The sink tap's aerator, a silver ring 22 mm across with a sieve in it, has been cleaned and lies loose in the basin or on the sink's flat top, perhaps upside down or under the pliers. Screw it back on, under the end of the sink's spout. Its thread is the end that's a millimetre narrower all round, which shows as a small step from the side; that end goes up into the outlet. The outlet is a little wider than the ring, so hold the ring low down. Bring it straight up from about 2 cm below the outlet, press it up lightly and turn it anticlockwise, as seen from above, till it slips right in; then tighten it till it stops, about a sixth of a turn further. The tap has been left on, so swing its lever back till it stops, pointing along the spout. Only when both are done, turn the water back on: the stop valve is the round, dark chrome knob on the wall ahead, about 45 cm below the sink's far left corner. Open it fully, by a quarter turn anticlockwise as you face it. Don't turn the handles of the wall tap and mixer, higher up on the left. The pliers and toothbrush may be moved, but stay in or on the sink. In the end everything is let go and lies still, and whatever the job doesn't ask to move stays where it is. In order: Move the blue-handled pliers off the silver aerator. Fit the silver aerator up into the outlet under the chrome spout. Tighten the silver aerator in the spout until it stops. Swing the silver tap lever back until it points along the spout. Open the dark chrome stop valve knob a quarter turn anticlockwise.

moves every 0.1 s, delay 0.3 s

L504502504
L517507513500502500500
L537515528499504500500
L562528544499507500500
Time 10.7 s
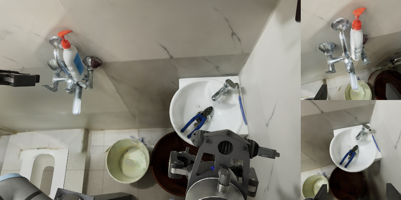C567 R518620267512587548597499477087 L400620322510588547597501478088

L589542557498509500500
L616559564497512500500
L597551551498510500500
L615565549498511500500
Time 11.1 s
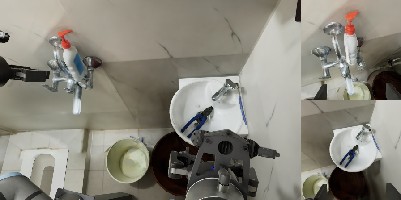C567 R518620267512587548597499477087 L408623328511588546597501475088

L586551533498508500500
L608569531498510501500
L583555521498508501500
L609577518498511501500
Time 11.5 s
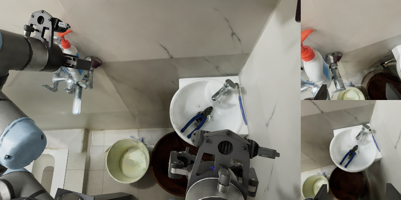C567 R518620267512587548597499477087 L433636342515589543594501466088

L584561511499508501500
L609585505498511501500
L583567501499508500500
L605591491498511501500
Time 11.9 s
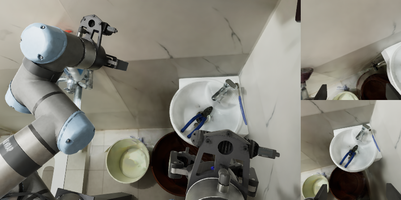C567 R518620267512587548597499477087 L456651348518590541591500459088

L580572491498508500500
L597595479498511501500
L573574481498508501500
L586595468498510501500
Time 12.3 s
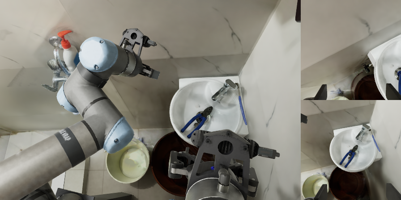C567 R518620267512587548597499477087 L479669349521590538587500451088

L564573474499508501500
L573591462499510501500
L574603452499511501500
L559585459499509501500
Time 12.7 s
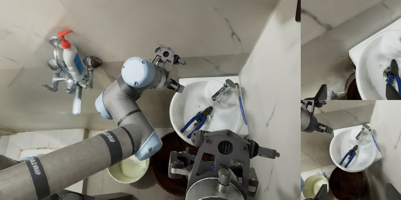C567 R518620267512587548597499477087 L500689344523591535583500445088

L556590452499509501500
L548585451499509501500
L541578453499508501500
L531563461499506501500
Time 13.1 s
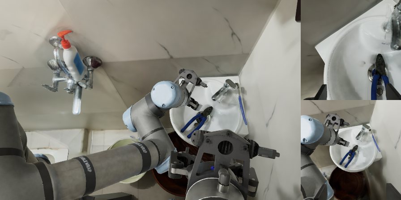C567 R518620267512587548597499477087 L516710335525591532578500438088

L520543473499504501500
L511526484
L505514492
L502507496
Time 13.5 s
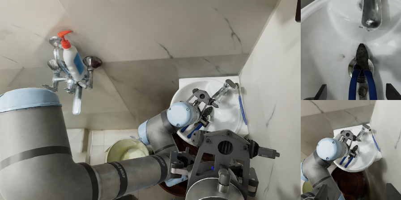C567 R518620267512587548597499477087 L527729324526592529574500433088

L501504498
L501502499
hold
hold
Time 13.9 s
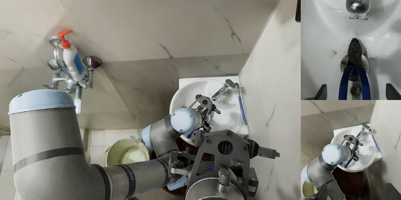C567 R518620267512587548597499477087 L529733321526592528573500432088

hold
hold
hold
hold
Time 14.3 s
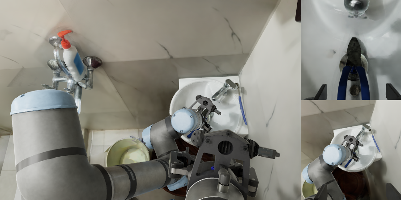C567 R518620267512587548597499477087 L529734321526592528573500432088

L501505502500500500493
L501511503500500500493
L502516505500500500493
L502521505500500500486
L502522505500500500493
L502522505500500500493
L502518504500500500493
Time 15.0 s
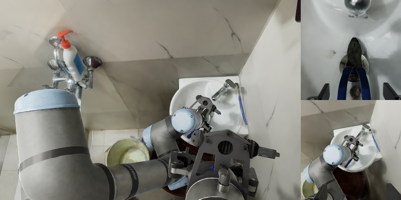C567 R518620267512587548597499477087 L529736321526592528573500432081

L502517504
L503516504
L502512503
L503512503
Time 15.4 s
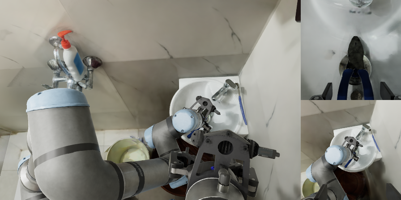C567 R518620267512587548597499477087 L530740322526592528573500432074

L503511503
L503510503
L502508502
L501506501
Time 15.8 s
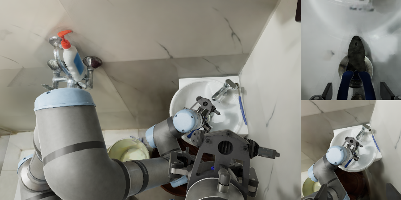C567 R518620267512587548597499477087 L530743323526592528573500432074

L500504501500500500460
L500502500500500500460
L500502500500500500460
hold
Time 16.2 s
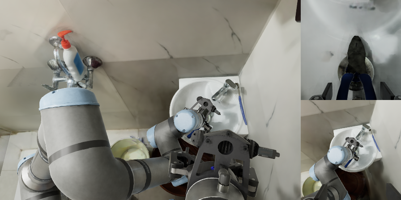C567 R518620267512587548597499477087 L531745324526592528573500432074

L500501500500501500460
L500500500500501500460
L500500500500501500460
L500500500500500500460
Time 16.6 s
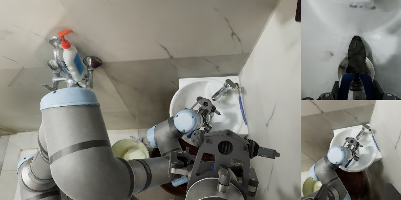C567 R518620267512587548597499477087 L531746324526592529573500432055

hold
hold
hold
hold
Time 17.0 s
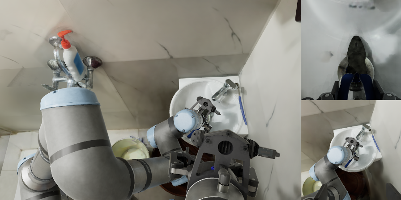C567 R518620267512587548597499477087 L531746324527592528573500432055

L499497500
L499494500
L499489500
L499485500
L500480500
L500478500
L500482500
L500487500
L500492500
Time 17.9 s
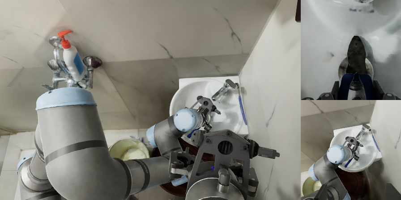C567 R518620267512587548597499477087 L531743324526592528573500432054

L500495500
L500497500
hold
hold
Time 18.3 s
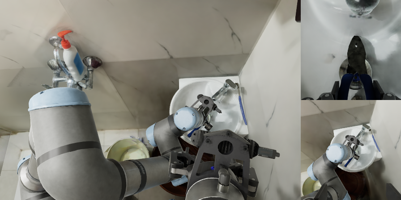C567 R518620267512587548597499477087 L531740324526592528573500432054

hold
hold
hold
L502500498500493500490
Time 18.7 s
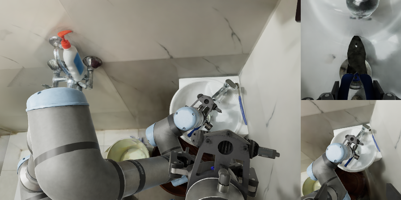C567 R518620267512587548597499477087 L531739324526592528573500432054

L504500497500485500490
L506500496500477500490
L508499496500472500490
L509499496500470500490
L510499496500469500490
L510500497500468500490
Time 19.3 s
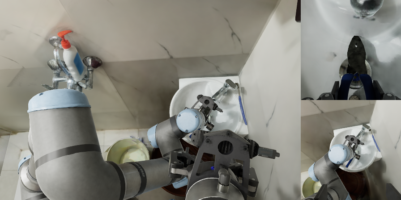C567 R518620267512587548597499477087 L531739323523592531580500440054

L510501498500468500490
L510502499500468500490
L510502500500468500490
L510503501500468500490
